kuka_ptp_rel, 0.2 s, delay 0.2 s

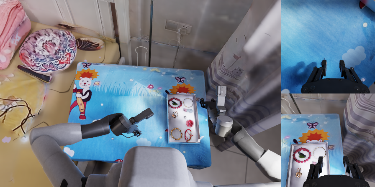R joints 42 77 -65 -121 98 17 -44, 469 -298 379, 75 0 -67, 0 -100 0, 46. L joints -54 45 88 -115 -89 53 34, 325 57 248, 21 -28 -94, -79 -61 0, 29. Camera 6 32 1410, 42 2 -91, 6 -100 1

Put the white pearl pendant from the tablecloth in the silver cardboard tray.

R: GRIP(46.4)
L: PTP_REL {A1 0.42, A2 1.66, A3 -0.08, A4 -1.14, A5 -0.61, A6 -0.73, A7 0.97}
L: GRIP(29.8)
